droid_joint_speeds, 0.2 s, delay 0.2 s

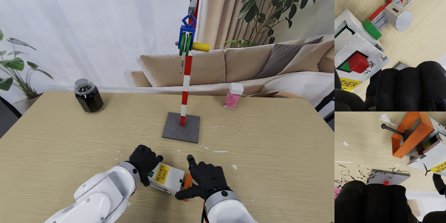R joints -109 -59 55 -126 -78 37 26, 330 -92 103, 19 55 -81, -94 35 1, 92, tips -33 -80 211, -17 -211 208, -4 -128 129, 4 -129 100, 23 -132 101. L joints 89 -61 -51 -111 98 -4 -33, 388 70 66, 0 -1 -100, 94 -33 1, 68, tips -41 112 201, -23 200 197, -21 139 96, -6 135 87, 10 128 81. Camera 161 -12 621, 68 1 -74, 0 -100 -1

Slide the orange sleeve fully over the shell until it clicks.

[0.00, 0.00, 0.00, 0.00, 0.00, 0.00, 0.00, 0.03, 0.000, 0.000, 0.000, 0.000, 0.000, 0.000, 0.000, 0.000, 0.000, 0.000, 0.000, 0.000, 0.000, 0.000, 0.000, 0.01, -0.01, 0.02, 0.06, 0.02, 0.03, 0.05, 0.73, 0.000, 0.000, 0.000, 0.000, 0.000, 0.000, 0.000, 0.000, 0.000, 0.000, 0.000, 0.000, 0.000, 0.000, 0.000]
